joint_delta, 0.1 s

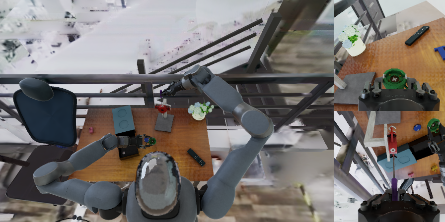R joints 70 59 -99 76 -85 26 50, 591 4 417, 18 71 -68, -96 27 2, 13. L joints 1 -19 58 -106 -31 -11 30, 419 84 101, 23 -83 -51, -92 -1 -39, 52. Camera -94 -32 1268, 55 1 -84, -1 -100 -1

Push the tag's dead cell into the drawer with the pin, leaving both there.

R501499498501500500500487 L488529488482566453494459
